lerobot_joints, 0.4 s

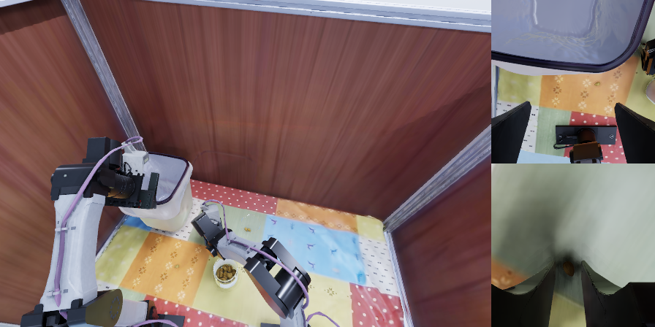R joints 50 109 63 -9 18 24, 306 74 18, 59 22 -78, 35 -94 0, 26. L joints 11 85 111 -88 6 10, 273 270 312, 49 -1 -87, -2 -100 0, 87. Camera -45 -56 871, 67 2 -74, 7 -100 3
{"right_j1.pos": 50.1, "right_j2.pos": 108.8, "right_j3.pos": 62.8, "right_j4.pos": -9.1, "right_j5.pos": 18.2, "right_j6.pos": 23.6, "right_grip.pos": 30, "left_j1.pos": 10.7, "left_j2.pos": 84.8, "left_j3.pos": 111.4, "left_j4.pos": -87.8, "left_j5.pos": 6.1, "left_j6.pos": 10.2, "left_grip.pos": 100}

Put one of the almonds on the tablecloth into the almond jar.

{"right_j1.pos": 50.1, "right_j2.pos": 107.9, "right_j3.pos": 63.3, "right_j4.pos": -10.2, "right_j5.pos": 18.2, "right_j6.pos": 23.7, "right_grip.pos": 0, "left_j1.pos": 10.7, "left_j2.pos": 84.8, "left_j3.pos": 111.4, "left_j4.pos": -87.8, "left_j5.pos": 6.1, "left_j6.pos": 10.2, "left_grip.pos": 100}
